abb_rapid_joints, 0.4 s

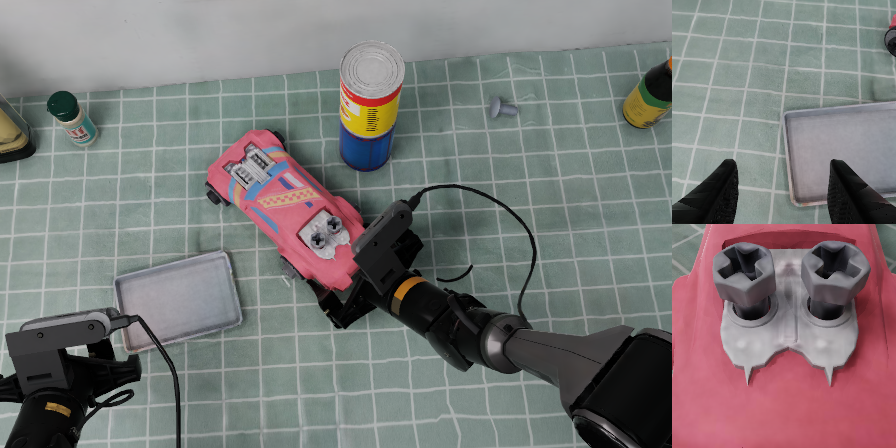R joints 41 115 -48 3 -27 -3, 352 13 28, 59 51 -63, 66 -75 0, 97. L joints 6 53 -24 -13 20 12, 255 309 163, 70 4 -71, 5 -100 -1, 41. Camera 91 49 953, 32 -3 -95, -10 -100 0
T_ROB_R: MoveAbsJ [41.4,115.4,-47.6,3.4,-26.5,-3.4], vmax, fine, tool0;
T_ROB_R: g_MoveTo 97.4;
T_ROB_L: MoveAbsJ [6.4,53.1,-24.4,-12.5,20.2,12.4], vmax, fine, tool0;
T_ROB_L: g_MoveTo 41.4;

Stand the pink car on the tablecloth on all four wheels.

T_ROB_R: MoveAbsJ [41.4,115.4,-48.1,3.6,-25.4,-3.7], vmax, fine, tool0;
T_ROB_R: g_MoveTo 99.8;
T_ROB_L: g_MoveTo 41.9;
